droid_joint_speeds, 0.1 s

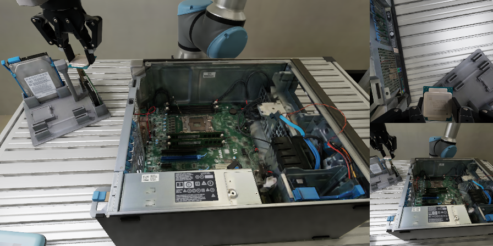R joints 26 -102 117 -105 -90 -233, 290 -292 217, 0 1 -100, -20 -98 -1, 45. Camera 764 -92 485, -69 6 -72, 7 100 1

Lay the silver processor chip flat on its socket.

[0.55, -0.29, 0.18, 0.11, -0.02, 1.77, 0.94]
